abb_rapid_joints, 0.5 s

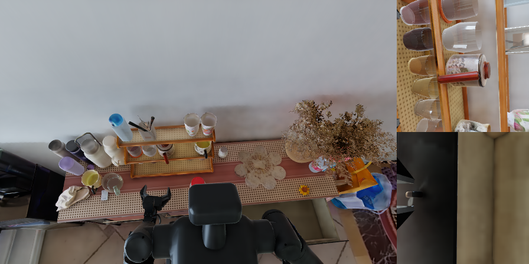R joints 42 -39 74 -37 -86 -82 12, -89 -443 126, 74 4 -67, 6 -100 0, 29. L joints 71 9 7 -148 7 2 -2, 250 237 409, 95 -12 -29, -13 -99 -2, 107. Camera 6 55 1490, 44 -3 -90, -4 -100 1
T_ROB_R: MoveAbsJ [41.5,-38.6,74.0,-36.7,-86.3,-81.6,11.8], vmax, fine, tool0;
T_ROB_R: g_MoveTo 29.2;
T_ROB_L: MoveAbsJ [71.5,9.1,6.6,-148.4,6.8,2.2,-2.2], vmax, fine, tool0;
T_ROB_L: g_MoveTo 106.6;

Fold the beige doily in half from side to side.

T_ROB_R: MoveAbsJ [44.9,-45.0,78.2,-44.4,-76.7,-86.3,-2.1], vmax, fine, tool0;
T_ROB_R: g_MoveTo 30.4;
